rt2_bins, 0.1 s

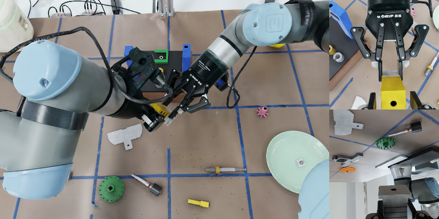R 442 -12 230, -57 71 -41, -79 -62 4, 33. L 418 24 282, 23 -35 -91, -79 -61 4, 50. Camera 177 -28 802, 42 4 -91, -1 -100 -5

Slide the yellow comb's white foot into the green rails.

0 128 128 128 128 128 128 197 128 128 127 128 128 128 112
